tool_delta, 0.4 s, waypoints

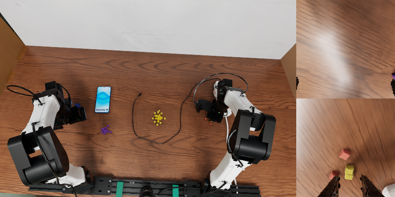R 338 852 334, 1 100 1, 43 -1 90, 21. L -326 798 278, 1 100 -1, 94 0 34, 95. Camera 884, 2 89 46, 100 -2 0

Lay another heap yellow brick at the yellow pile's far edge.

R500500514502500499501 L500500500500500500501
